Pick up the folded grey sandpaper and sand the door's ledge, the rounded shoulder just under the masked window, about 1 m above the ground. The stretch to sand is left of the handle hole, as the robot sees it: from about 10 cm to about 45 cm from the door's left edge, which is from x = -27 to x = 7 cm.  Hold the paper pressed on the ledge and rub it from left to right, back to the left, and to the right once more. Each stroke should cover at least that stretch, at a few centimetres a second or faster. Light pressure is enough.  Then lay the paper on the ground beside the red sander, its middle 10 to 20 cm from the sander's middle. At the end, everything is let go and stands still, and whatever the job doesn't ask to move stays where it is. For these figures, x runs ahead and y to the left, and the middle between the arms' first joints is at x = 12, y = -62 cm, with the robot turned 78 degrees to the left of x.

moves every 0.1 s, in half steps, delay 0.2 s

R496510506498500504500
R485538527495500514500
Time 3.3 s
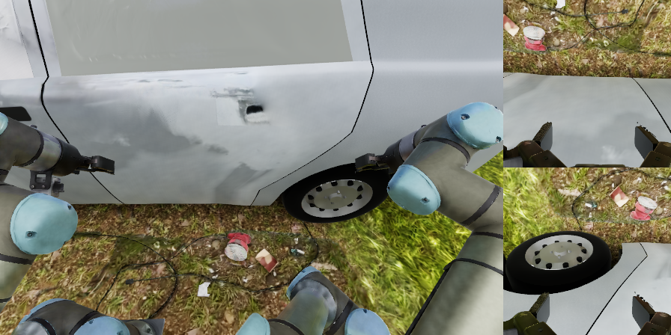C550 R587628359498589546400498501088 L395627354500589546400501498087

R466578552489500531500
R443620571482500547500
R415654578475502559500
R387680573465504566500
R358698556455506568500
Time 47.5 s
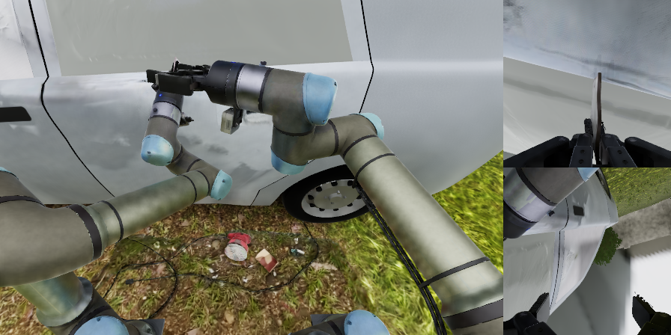C550 R453558361407505537463469413088 L442587429502476597405530509006

L470516505502522460495
L470516507502522460495
L480512505501512476495
L482512505501512476495
L480516505501516472495
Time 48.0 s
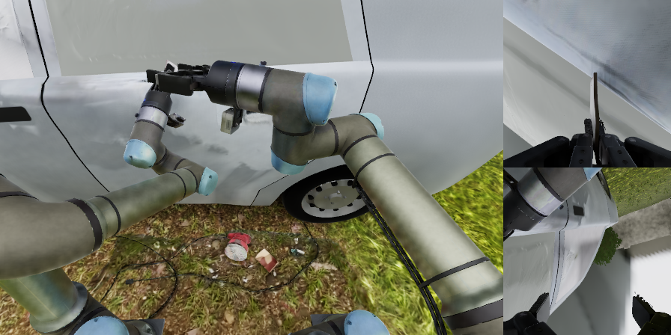C550 R453558361407505537463469413088 L436590430510472595422557525005

L482514505501514474495
L482514507501514474495
L480516507501514470495
L470514507501514474495
L468510503500504490495
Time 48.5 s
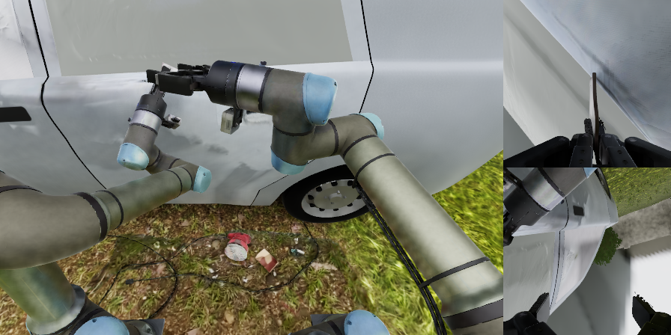C550 R453558361407505537463469413088 L432592430514468594438571533006

L466504502
L468506499
L464506500
L464506500
L462504502
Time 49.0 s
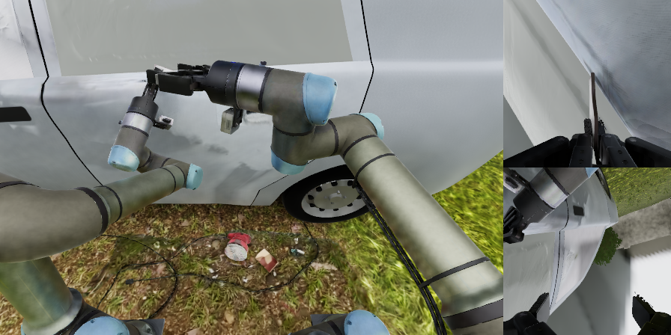C550 R453558361407505537463469413088 L425594431515466593445576536006

L468504501
L470504501
L470506499
L464506500
L464506500
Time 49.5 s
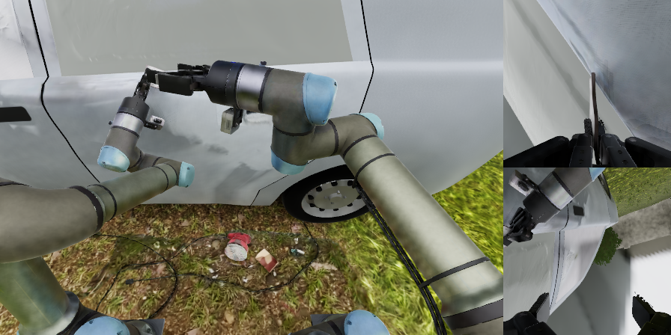C550 R453558361407505537463469413088 L419594430515466593445576536006

L464506502
L466506502
L466506502
L472506501
L472506501
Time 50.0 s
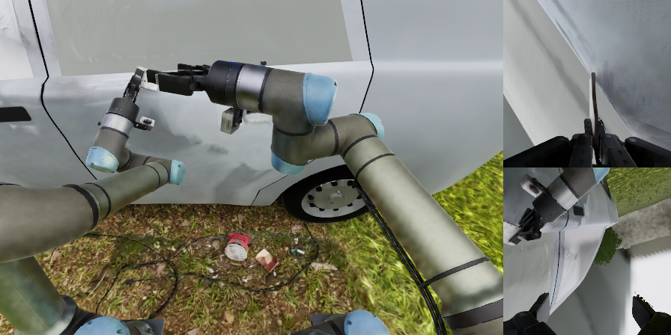C550 R453558361407505537463469413088 L411594430515467593445576536006

L470506501
L464506502
L464506502
L464506502
L464506502
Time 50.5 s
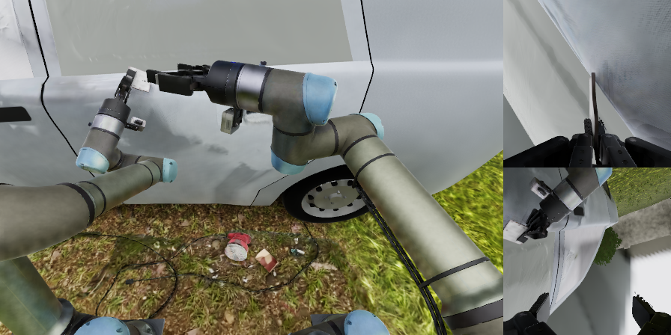C550 R453558361407505537463469413088 L404595430515466593445576536006

L464506502
L472506503
L472506503
L470506501
L462508502
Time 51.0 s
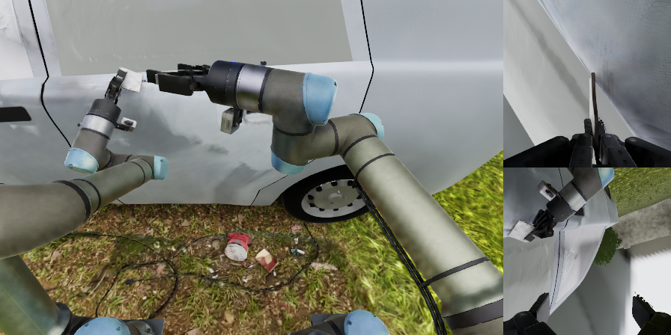C550 R453558361407505537463469413088 L397595430515466593445575536006

L464508502
L464506502
L464506502
L464508502
L472506503
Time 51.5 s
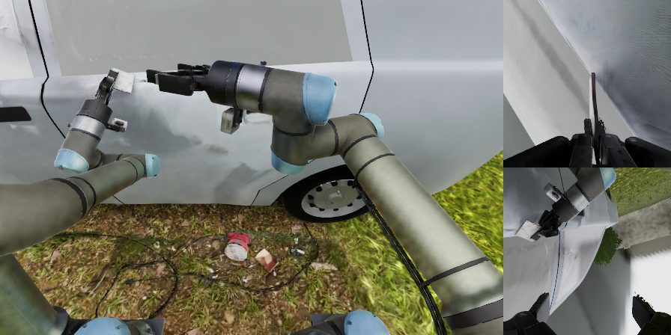C550 R453558361407505537463469413088 L390595429515466593445575536006

L470506503
L468506503
L464508502
L464508502
L464508502
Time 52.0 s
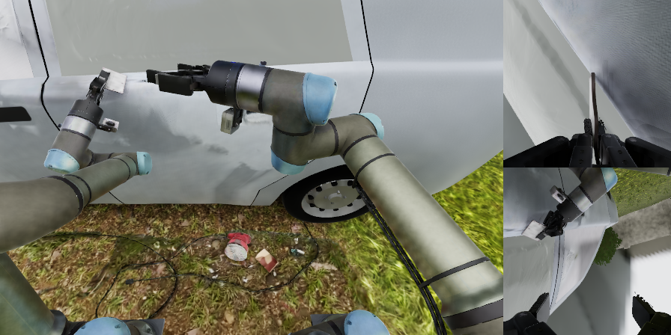C550 R453558361407505537463469413088 L383596429515466593445575536006

L462508502
L464508502
L470508501
L470508503
L468508503
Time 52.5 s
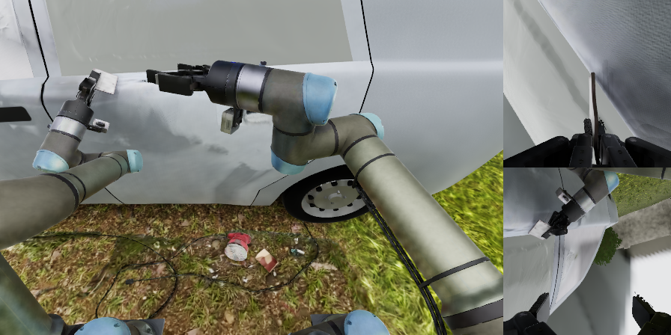C550 R453558361407505537463469413088 L376596429515466593445575536006

L462508504
L464508502
L462508502
L464508504
L462508504
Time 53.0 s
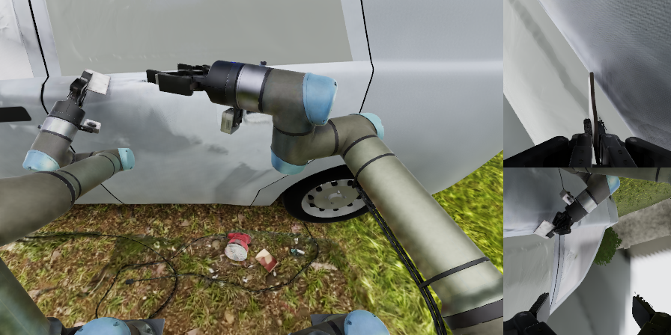C550 R453558361407505537463469413088 L369597429515466593445575536007

L470508503
L468508501
L468508503
L462508504
L464508504
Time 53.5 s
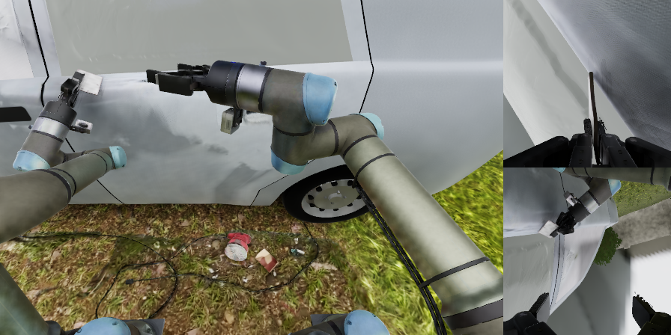C550 R453558361407505537463469413088 L363597429515466593445575536007

L464508504
L464508504
L462508504
L468508503
L468508503
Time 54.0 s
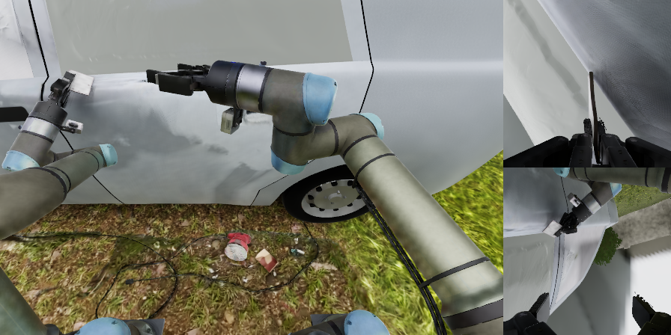C550 R453558361407505537463469413088 L355597429515466593445575536007

L468508503
L462508502
L464508502
L462508504
L462508504
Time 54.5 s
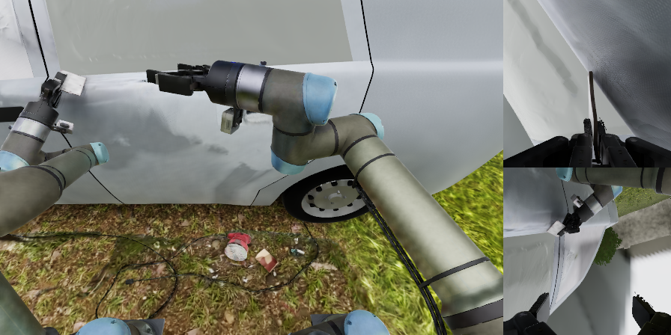C550 R453558361407505537463469413088 L348598429515466593445575536007

L462508504
L470508501
L470508503
L468510503
L462510504
